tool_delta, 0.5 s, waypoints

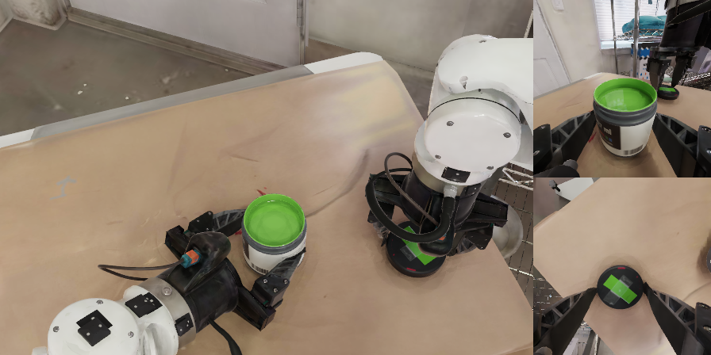R 178 692 375, 0 100 0, -96 0 26, 70. L 7 672 369, 66 31 68, 71 0 -70, 72. Camera 716, 0 83 56, 100 0 0

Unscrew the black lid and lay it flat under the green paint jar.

R500500506500500500512 L500500500500500500485
